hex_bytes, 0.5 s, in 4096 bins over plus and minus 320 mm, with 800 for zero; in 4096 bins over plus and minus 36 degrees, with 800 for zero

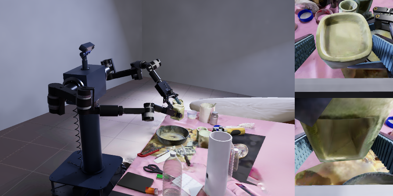R 203 761 1744, 57 47 67, 77 -1 -64, 72. L 205 708 1765, 56 68 -47, -65 1 -76, 82. Base. Camera 880, 0 34 94, 100 0 0

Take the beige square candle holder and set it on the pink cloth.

80080080080080080046B8078028127F27F37F91FC800800800
